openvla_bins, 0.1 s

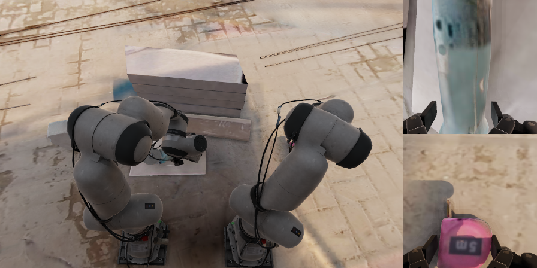R 522 70 1276, -11 17 98, 95 -28 15, 75. L -165 102 1233, -46 19 87, 31 95 -4, 77. Camera 1172, 0 -48 -88

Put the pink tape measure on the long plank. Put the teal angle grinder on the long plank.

128 128 128 128 128 128 100 128 128 128 128 128 128 104
